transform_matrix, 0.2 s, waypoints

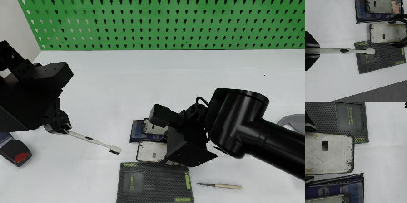R 436 -14 47, 5 48 -88, 99 -12 -1, 73. L 412 240 207, -6 -33 -94, -98 18 0, 10. Camera 131 26 580, 70 -2 -71, -2 -100 1
right matrix: 0.110 0.993 0.045 0.436 0.869 -0.118 0.481 -0.014 0.483 -0.013 -0.876 0.047; gripper: 0.073
left matrix: -0.167 -0.984 -0.063 0.412 -0.927 0.179 -0.330 0.240 0.336 0.004 -0.942 0.207; gripper: 0.010

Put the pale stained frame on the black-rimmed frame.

right matrix: 0.106 0.993 0.061 0.496 0.863 -0.122 0.490 -0.015 0.494 0.001 -0.869 0.057; gripper: 0.032
left matrix: -0.163 -0.985 -0.058 0.413 -0.923 0.173 -0.343 0.239 0.348 -0.003 -0.938 0.207; gripper: 0.003
